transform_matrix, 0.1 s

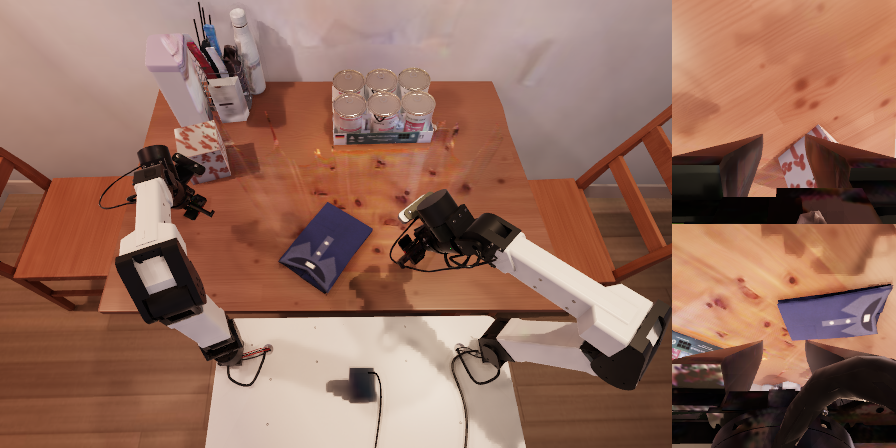R 215 -108 194, 44 32 -84, -66 75 -5, 39. L 331 433 140, 37 15 -92, 37 88 29, 36. Camera -169 39 958, 48 2 -88, 2 -100 -2
right matrix: -0.616 -0.656 0.436 0.215 -0.575 0.753 0.321 -0.108 -0.538 -0.053 -0.841 0.194; gripper: 0.039
left matrix: -0.851 0.374 0.369 0.331 0.450 0.881 0.147 0.433 -0.270 0.291 -0.918 0.140; gripper: 0.036

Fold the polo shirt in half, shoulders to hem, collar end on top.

right matrix: -0.632 -0.659 0.408 0.215 -0.564 0.752 0.341 -0.113 -0.532 -0.014 -0.847 0.193; gripper: 0.040
left matrix: -0.850 0.375 0.369 0.331 0.452 0.880 0.147 0.433 -0.270 0.292 -0.918 0.140; gripper: 0.037
